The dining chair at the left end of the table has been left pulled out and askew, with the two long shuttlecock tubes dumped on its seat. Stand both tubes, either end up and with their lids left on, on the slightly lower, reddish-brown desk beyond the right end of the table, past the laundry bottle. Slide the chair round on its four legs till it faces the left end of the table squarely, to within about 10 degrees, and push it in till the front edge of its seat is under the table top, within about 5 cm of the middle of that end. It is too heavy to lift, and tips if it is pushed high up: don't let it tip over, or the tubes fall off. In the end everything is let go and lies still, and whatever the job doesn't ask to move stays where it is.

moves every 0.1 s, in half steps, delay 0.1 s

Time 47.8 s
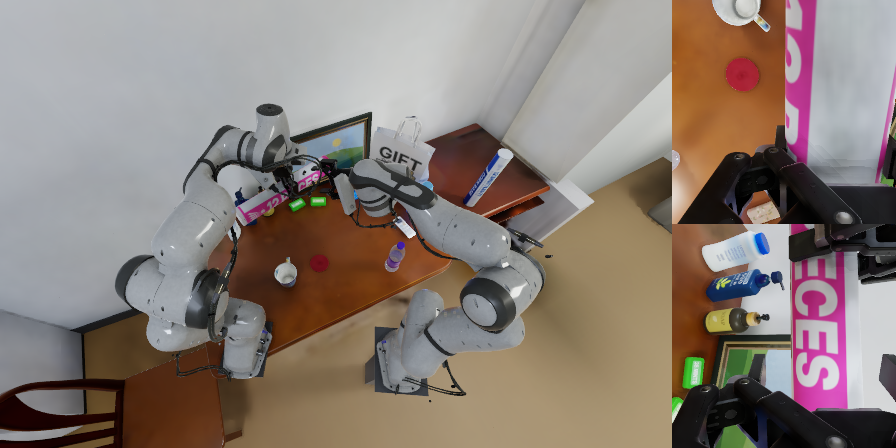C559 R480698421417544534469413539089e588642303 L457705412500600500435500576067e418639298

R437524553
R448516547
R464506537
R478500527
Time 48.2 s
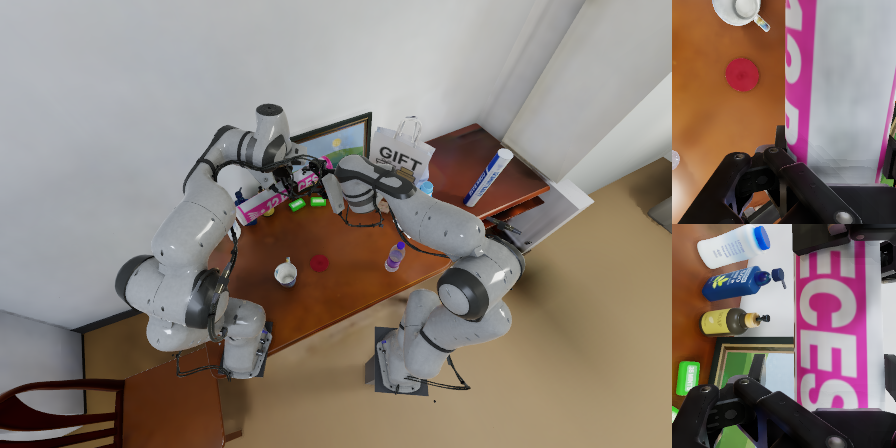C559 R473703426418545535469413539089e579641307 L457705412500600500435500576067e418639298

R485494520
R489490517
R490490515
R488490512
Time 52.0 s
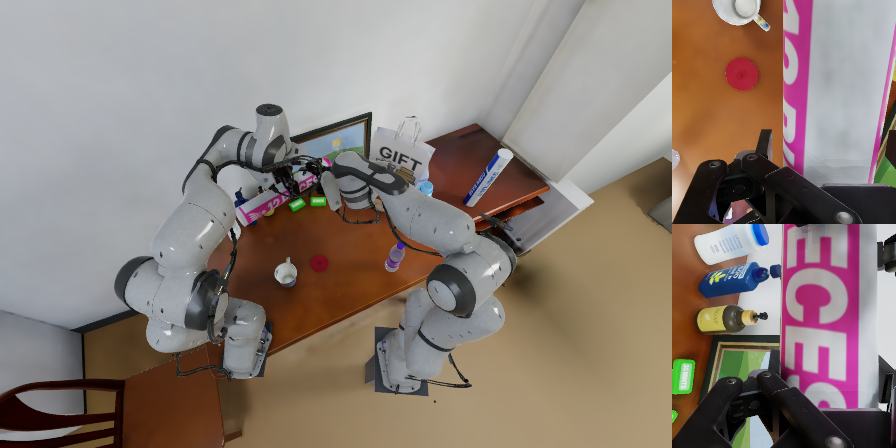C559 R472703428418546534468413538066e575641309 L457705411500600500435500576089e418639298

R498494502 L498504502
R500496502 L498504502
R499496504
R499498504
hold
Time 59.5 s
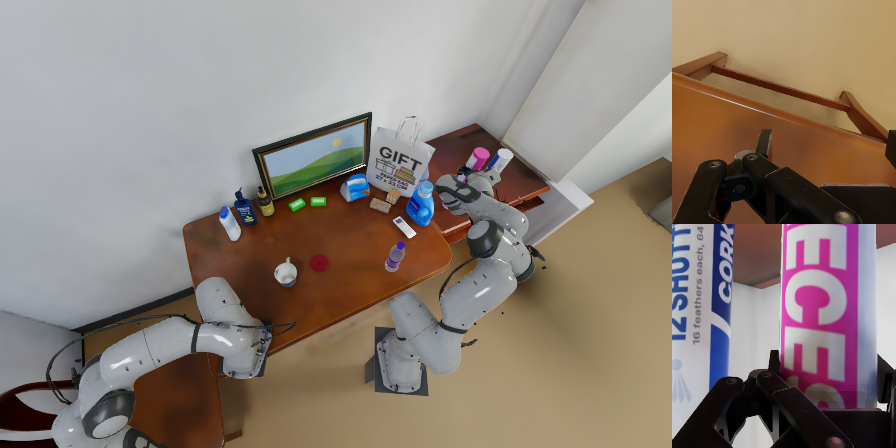C559 R666748487527542587405499530066e621681342 L332870181494600497421493439089e352718256

R499496506 L479544489
L479524491
L481514495
L484508500
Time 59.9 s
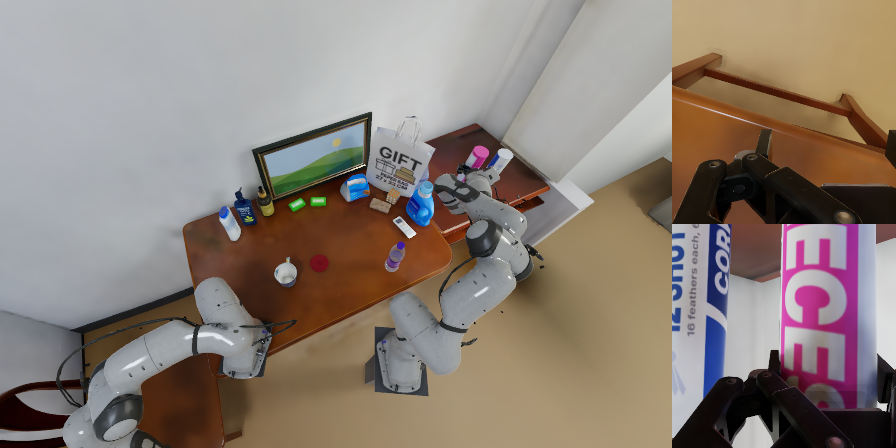C559 R666747489528540587405500531066e621682343 L331877179493600496421492439089e354725254

L488508502
L491508503
L496506501
L498504502
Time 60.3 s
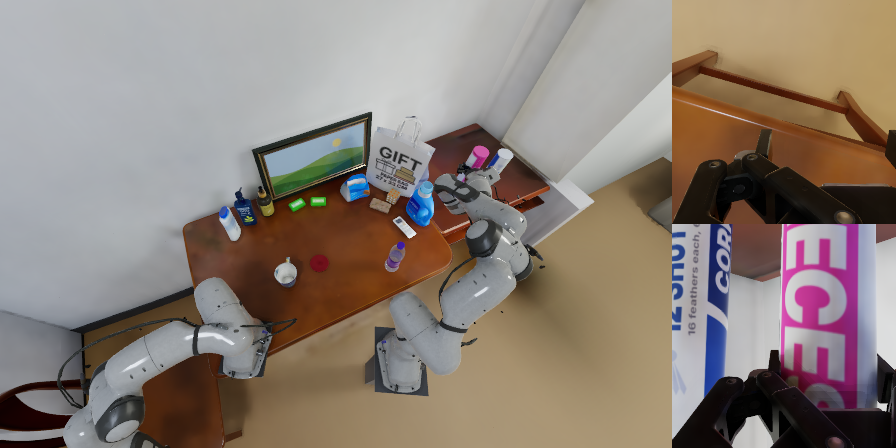C559 R666747489528540587405500531066e621682343 L330877179492600497421492439089e354726253

hold
hold
hold
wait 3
R500514498 L502512502500502500460
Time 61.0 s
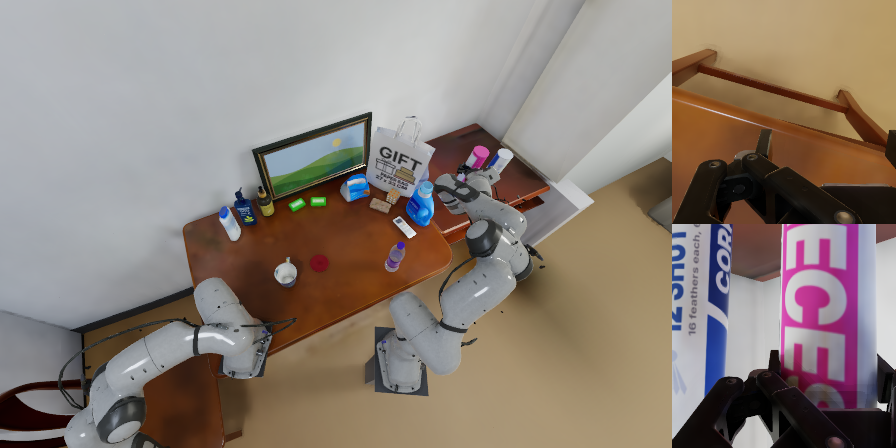C559 R666747489528540587405500531066e621682343 L330878180492600497421492439089e355727253

R500528498 L502524502500500500460
R498540500 L502552502500500500460
R496550501 L500576500500500500460
R496550501 L500588498498500500460
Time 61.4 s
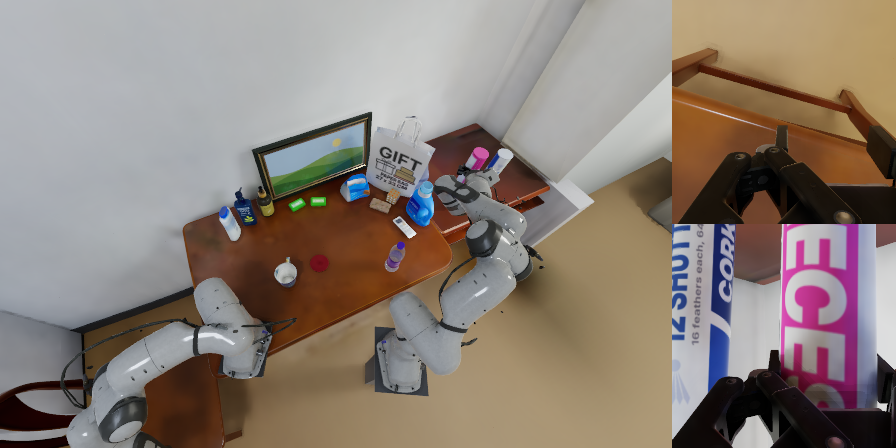C559 R666751488528541587405500531066e622684344 L330882181492600498421493439056e355731253

R497544504 L498590498498500500460
R499528504 L494584497498500502460e533588493
R501514506 L491574495498500502464e535582493
R503502507 L489558492497500504473
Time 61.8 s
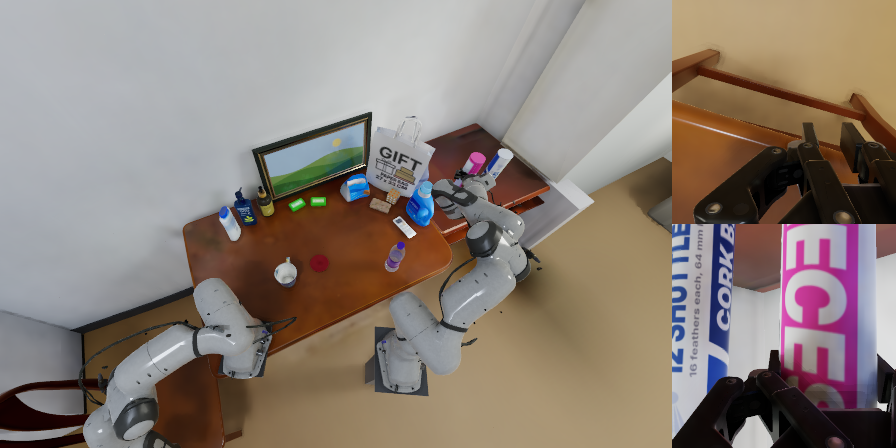C559 R666757487528541587405500531066e623687344 L330894183494600499421494439017e358741253

R503498509 L492546489497500504483
R503498509 L490528497497500504493
R501500508 L487518506
R501500506 L484508514
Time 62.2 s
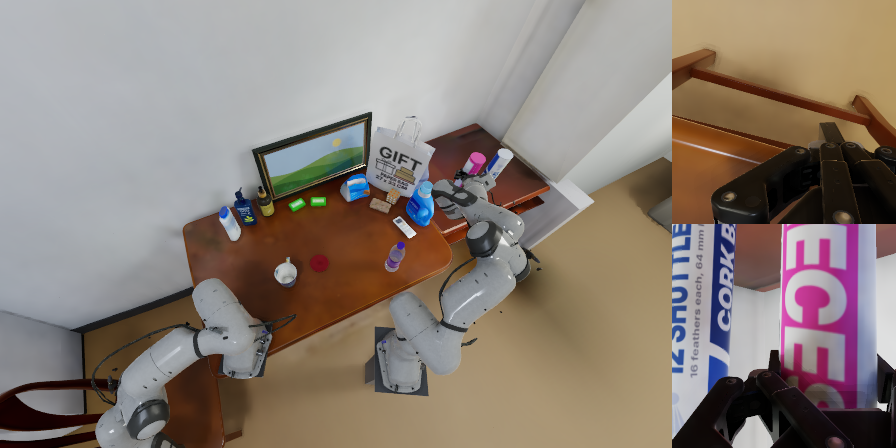C559 R666756488528541587405500531066e624687345 L330899183493600499421493439000e361747253

R499502506 L485504518
R499502504 L485500520
L486500522
L485500530e491486503
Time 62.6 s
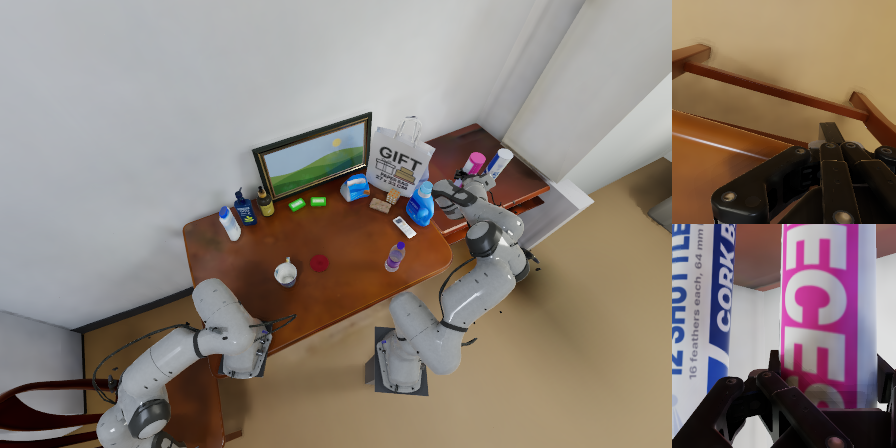C559 R666757488528541587405501531066e624688345 L328900184491600498421492439000e361748253

L484502538e490484502
L483502546
L480500554
L478500561506498501500
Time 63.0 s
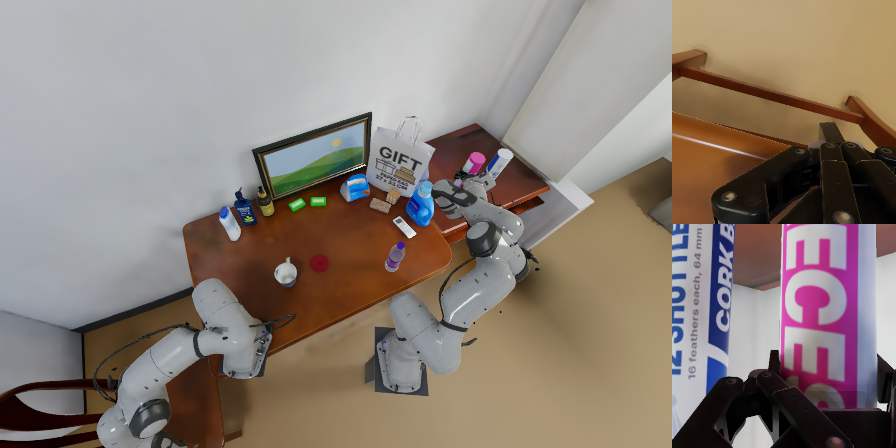C559 R666757488528540587405501531066e624688345 L327900183492600494421490440000e360748253

L477500569508498499500
L478500578510498500500
L479500586512498500500
L481500594512496500500
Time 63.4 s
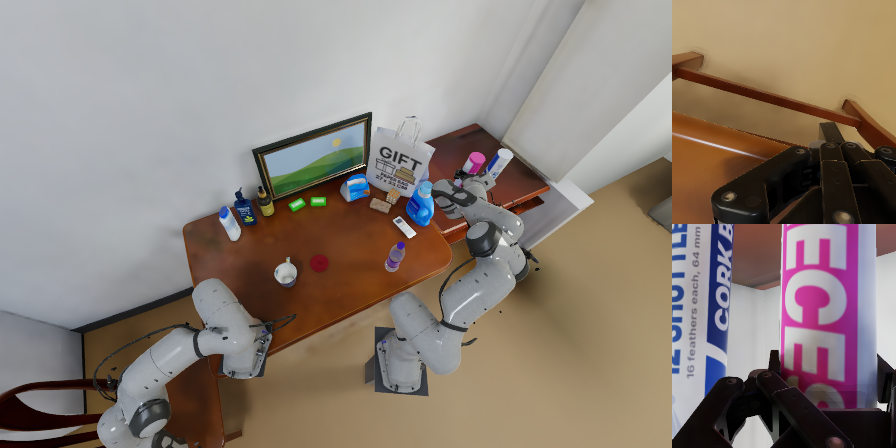C559 R666757489528540587405501531066e624688345 L327900183492599491422488439000e360748253

L483500601514496500500
L482502606514496500500e477458507
L483502609516496500500
L483502613516496500500
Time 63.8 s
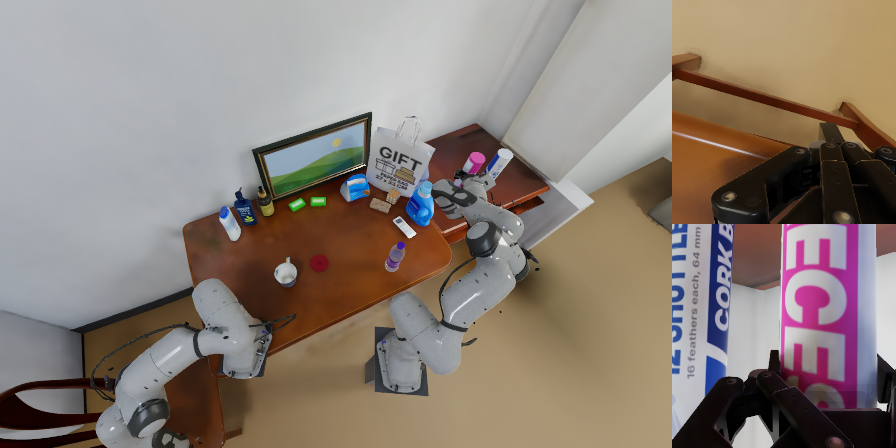C559 R666757488528540587405500531066e624688345 L327900186492599489424487437000e359746254

L484502617518496499500
L484500619518494499500
L485500621518494501500
L485500625516494500500
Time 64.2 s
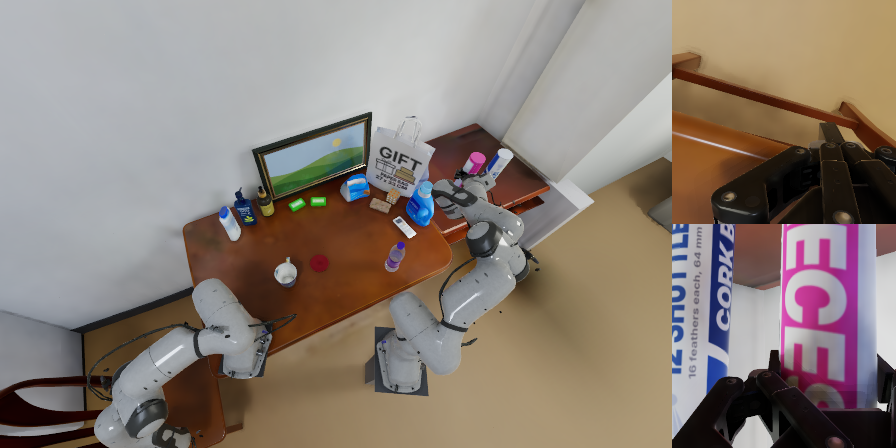C559 R666756488528540587405500531066e624688345 L328900191492599490426487434000e358744254

L484500629516492500500
L484498631516490500500
L484498633516490500500
L484496633516492500500
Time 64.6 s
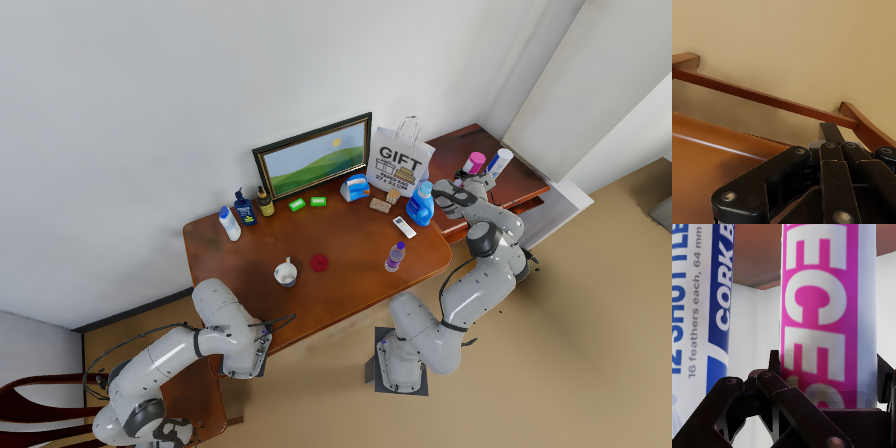C559 R666756488528540587405500531066e624688345 L328901196492599489428487432000e357743254

L483496635516492500500
L482496633516492500500
L482494633516492500500
L482494629516492500500
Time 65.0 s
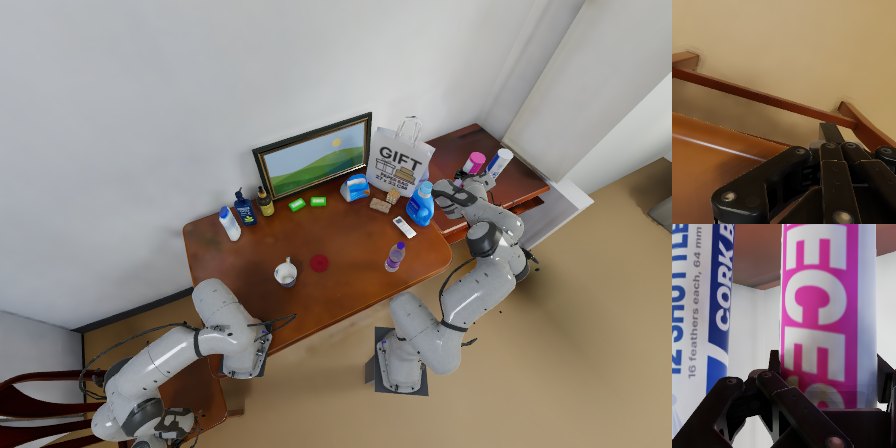C559 R666756488528540587405500531066e624688345 L329901205492599489432487428000e356741255

L481492625516492500500
L482492615516494500500
L482492604516496500500
L487492585514498500500
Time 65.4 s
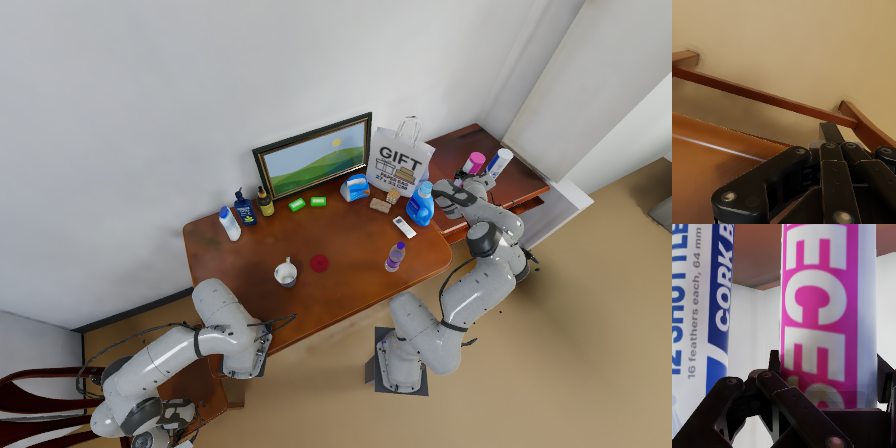C559 R666757488528540587405500531066e624688345 L329901210493599489435487425000e355740255

L493492570514500500500
L497492560514500500500
L499492559514500500500
L502492553514500500500
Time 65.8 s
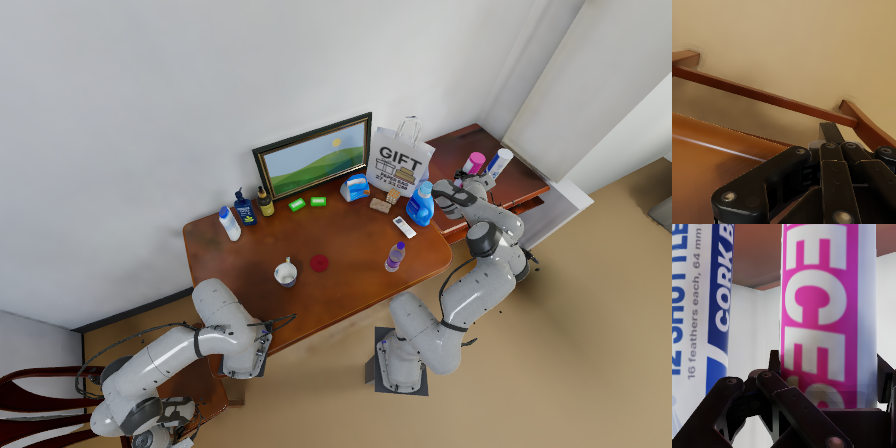C559 R666757488528540587405500531066e624688345 L329901212493599490435487425000e355739255

L507492548514500500500
L509492544514502500500
L512492542512502498500
L512492540512504498500
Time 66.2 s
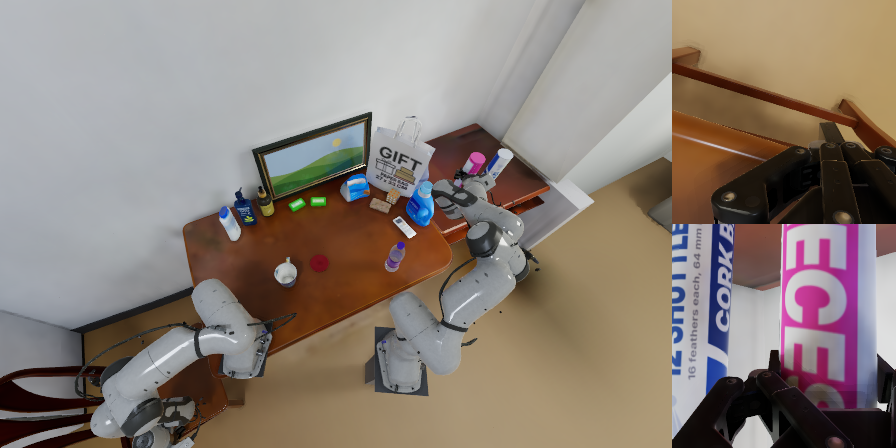C559 R666757488528540587405500531066e624688345 L329901212492599491436488424000e356739254

L510492540512504498500e504474488
L510492540512504498500e504474488
L510492540510502498500
L510490540510502498500
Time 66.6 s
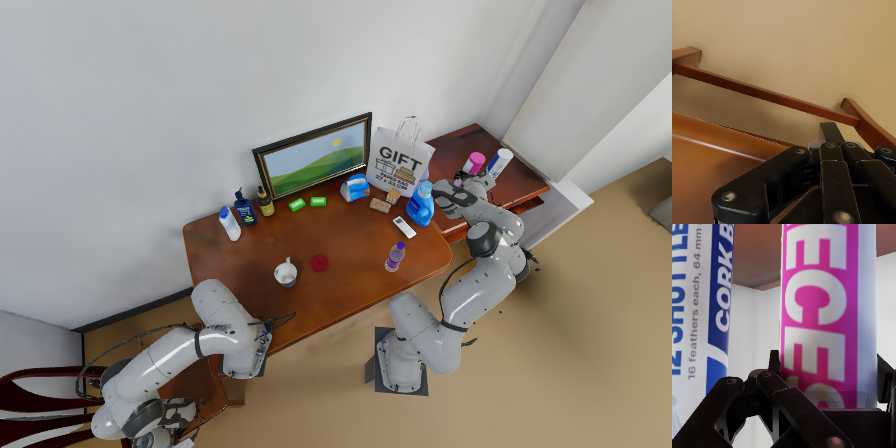C559 R666757488528540587405500531066e624688345 L329901212492599491436488424000e357739254

L508490540510502498500
L506490537508502499500
L503494535508502499500
L499496532506502499500
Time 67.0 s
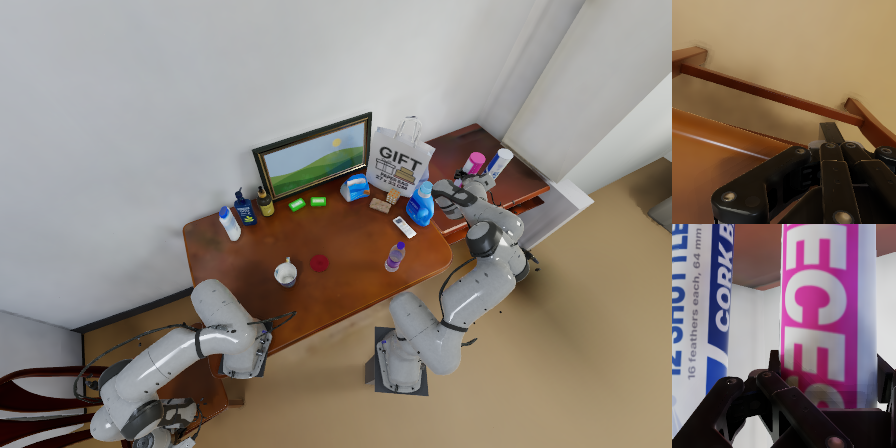C559 R666757488528540587405500531066e624688345 L331900213493599493436490424000e357737253

L494500527
L493502521
L490504515
L488504510
